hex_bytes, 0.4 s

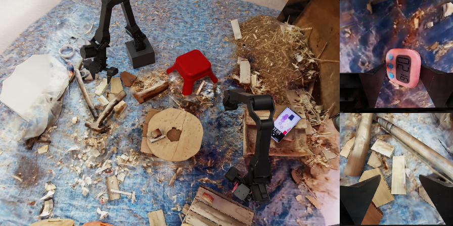R -390 1077 863, -15 90 -42, -94 1 35, 86. L 322 1127 262, -9 99 -10, -75 0 66, 60. Camera 1141, 0 86 51, 100 0 0

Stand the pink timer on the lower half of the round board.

80080080080080080001380C807701807807801C50
